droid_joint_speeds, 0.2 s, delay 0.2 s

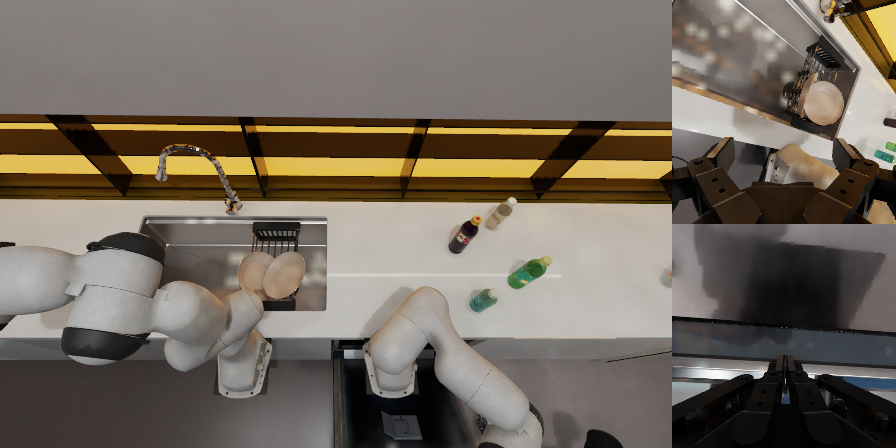R joints -134 81 -25 -89 50 123 -60, -415 -425 -284, 51 5 -86, -10 100 0, 2. L joints 37 -4 47 -112 -17 77 13, 119 637 346, 27 -56 -78, 35 -70 62, 85. Camera -176 -41 1195, 49 -2 -87, 0 -100 2

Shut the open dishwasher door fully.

[-0.11, 0.31, 0.10, 0.32, 0.01, 0.12, 0.05, 0.98, 0.00, 0.00, 0.00, 0.00, 0.00, 0.00, 0.00, 0.00]
